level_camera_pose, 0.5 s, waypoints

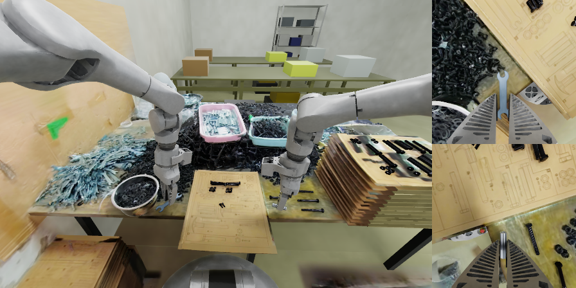R 248 569 430, 1 100 0, 36 0 93, 13. L -185 561 451, -10 99 -11, 72 -1 -70, 24. Base. Camera 614, 0 55 83, 100 0 0
R562642357501600500536500593013 L454640363490599489572499430024 B500500500

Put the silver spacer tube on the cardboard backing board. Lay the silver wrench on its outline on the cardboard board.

R556641359501600500532500595000 L458637368487599493542499409000
